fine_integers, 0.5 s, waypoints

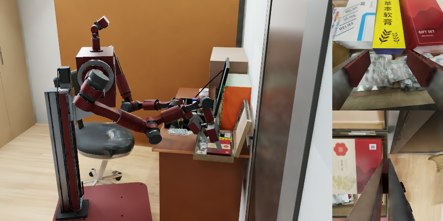R 645 -218 84, 32 -12 -94, -32 -95 1, 0. L 642 31 33, 60 -25 -76, -38 -92 0, 60. Camera 129 -1766 887, 13 93 -34, 99 -14 0
64542,-21829,8360,29930,-4926,5287,0,64155,3143,3333,27765,-5529,10173,5970

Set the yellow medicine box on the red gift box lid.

64550,-21843,8357,29932,-4936,5289,0,65888,2684,2867,27707,-5524,10260,5976
